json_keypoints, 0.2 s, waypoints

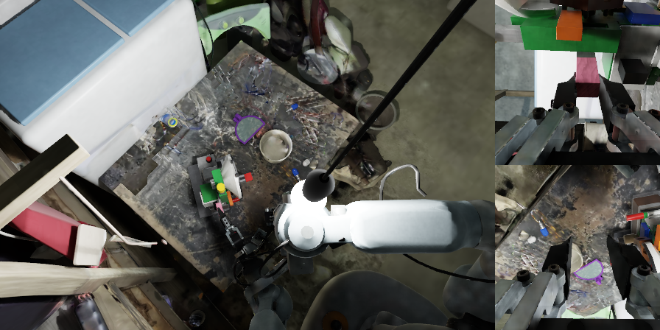R 492 -149 309, 17 -20 -96, 79 61 1, 29. L 641 -83 191, 90 -43 0, -1 -1 -100, 18. Camera 483 17 1099, 17 -28 -94, -85 -53 0
{"right": {"points": [471.4, -125.0, 424.4, 472.3, -164.2, 308.4, 511.2, -133.9, 308.9]}, "left": {"points": [533.0, -31.2, 191.0, 641.0, -83.5, 172.2, 641.2, -83.0, 209.8]}}

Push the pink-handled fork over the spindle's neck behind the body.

{"right": {"points": [471.3, -124.8, 424.3, 472.3, -164.2, 308.3, 511.2, -133.9, 308.8]}, "left": {"points": [534.6, -32.1, 190.9, 642.5, -84.7, 181.0, 642.6, -84.4, 201.0]}}
